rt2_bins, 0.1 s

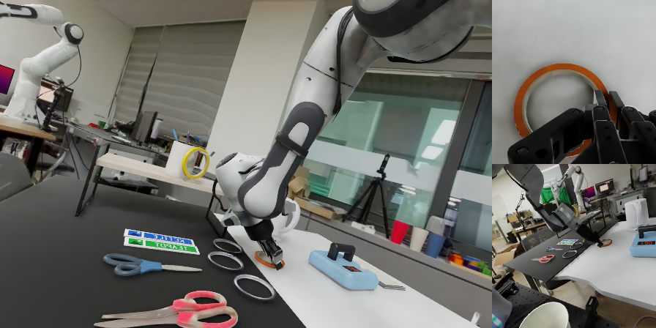R 590 -84 15, -4 -71 -70, -100 7 0, 11. Camera 50 397 264, 88 -47 0, -44 -84 30

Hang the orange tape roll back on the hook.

0 128 127 128 128 128 128 254
